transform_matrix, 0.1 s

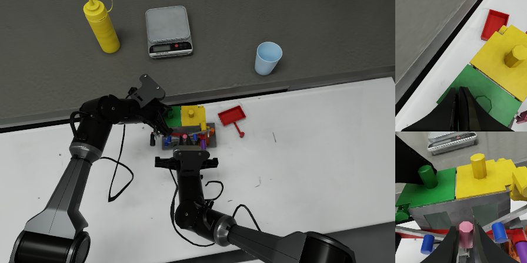R 407 2 138, 93 -1 -36, -9 -97 -22, 11. L 491 39 169, 33 -55 -77, -85 -52 1, 0. Camera 161 1 794, 38 -5 -92, -14 -99 0
right matrix: 0.344 -0.092 0.934 0.407 -0.241 -0.970 -0.007 0.002 0.907 -0.223 -0.356 0.138; gripper: 0.011
left matrix: 0.406 -0.852 0.331 0.491 -0.654 -0.524 -0.547 0.039 0.639 0.005 -0.769 0.169; gripper: 0.000

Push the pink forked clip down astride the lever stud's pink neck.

right matrix: 0.344 -0.091 0.935 0.407 -0.241 -0.971 -0.006 0.003 0.908 -0.223 -0.356 0.136; gripper: 0.000
left matrix: 0.427 -0.852 0.304 0.485 -0.669 -0.524 -0.527 0.046 0.608 0.022 -0.793 0.156
